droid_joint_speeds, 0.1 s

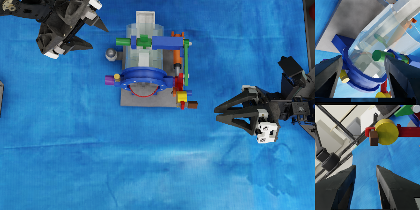R joints 19 4 78 18 -83 41, -46 -152 163, -3 100 1, 73 3 -68, 19. L joints 24 -14 37 -15 36 -91, 118 119 180, 7 -54 -84, 55 -68 48, 43. Camera -168 -2 809, 21 -2 -98, 1 -100 2

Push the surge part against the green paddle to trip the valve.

[0.00, 0.00, 0.00, 0.00, 0.00, 0.00, 0.68, 0.13, 0.36, -0.24, -0.03, 0.37, -0.35, 0.23]
